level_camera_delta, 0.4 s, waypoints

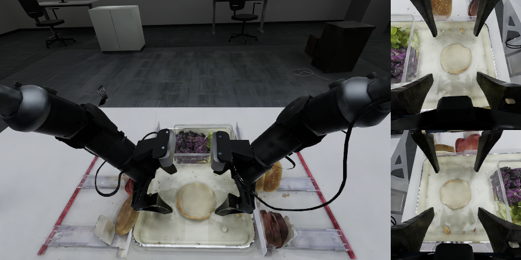R 45 375 245, -56 83 0, 4 2 100, 100. L -73 379 252, 55 84 -2, -2 -1 -100, 100. Camera 433, -2 64 77, 100 3 0

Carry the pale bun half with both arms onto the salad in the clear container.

R472542497501498500500 L536541493500502499500
